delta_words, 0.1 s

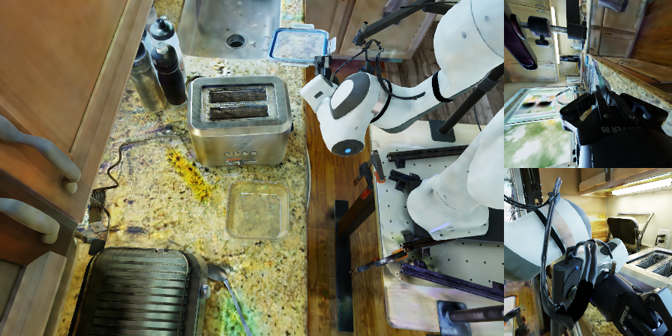R 190 683 684, -5 22 97, 5 97 -22, 13. Camera 850, 0 89 45, 100 0 0

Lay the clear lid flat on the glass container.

R left 3 up 65 near 20 tipaway 1 tipleft 2 close 13
